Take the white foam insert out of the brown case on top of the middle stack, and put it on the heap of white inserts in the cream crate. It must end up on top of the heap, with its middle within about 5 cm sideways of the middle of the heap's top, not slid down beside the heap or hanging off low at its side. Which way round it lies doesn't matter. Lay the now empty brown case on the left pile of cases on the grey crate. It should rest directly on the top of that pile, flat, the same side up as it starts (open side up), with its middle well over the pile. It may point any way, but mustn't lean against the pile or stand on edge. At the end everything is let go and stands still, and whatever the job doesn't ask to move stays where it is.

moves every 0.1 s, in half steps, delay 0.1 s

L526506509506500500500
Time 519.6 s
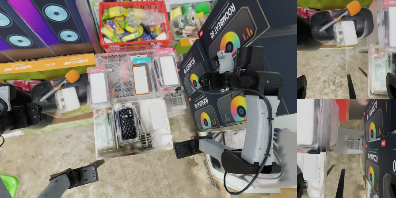C573 R583644314490590542598501522098 L410642278492588546598499519098

L551512519510502502500
L574512523515500502500
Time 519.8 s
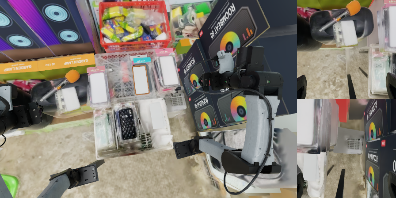C573 R583644314490590542598501522098 L412644279492588546599499517098

L578506519521496503500
L577504518521492503500
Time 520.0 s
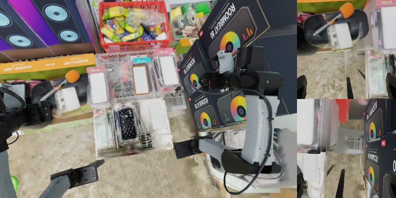C573 R583644314490590542598501522098 L419646282493586550599500514098

L549500507514490501500
L546502510514488501500
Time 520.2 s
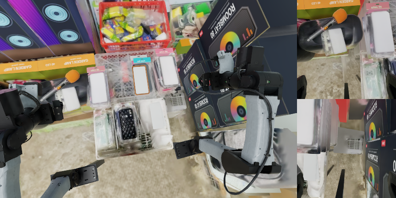C573 R583644314490590542598501522098 L426648284494584554599500512098

L553504518517490501500
L569506522520492501500
